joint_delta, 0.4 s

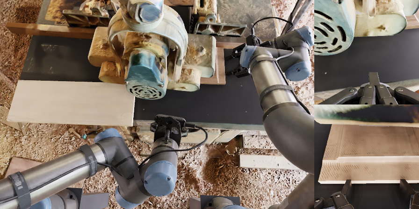R joints -97 -119 -92 -66 135 -101, 618 -353 12, 0 71 -70, 100 0 0, 71. L joints -144 -93 -122 -20 122 -37, 333 -111 114, 71 -8 -69, -12 -99 0, 0. Camera 103 -94 878, 35 4 -94, 5 -100 -3

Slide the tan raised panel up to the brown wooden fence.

R499484494501565481499 L508542470493490513500
